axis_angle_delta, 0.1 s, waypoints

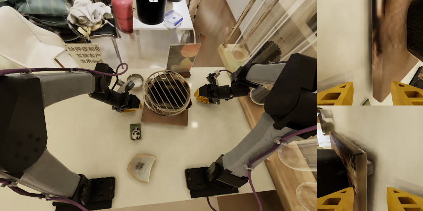R 332 -237 39, 18 80 -56, -8 -56 -82, 30. L 293 46 35, -11 -72 -68, -12 -67 73, 35. Camera 62 -1 563, 41 -9 -91, -9 -99 6

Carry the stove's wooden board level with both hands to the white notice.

right position: -0.8 0.8 0.3; rotation: 0.55 0.82 0.16 3.4; gripper: 3.1
left position: -0.7 0.2 0.3; rotation: 0.09 0.99 0.12 1.3; gripper: 3.6
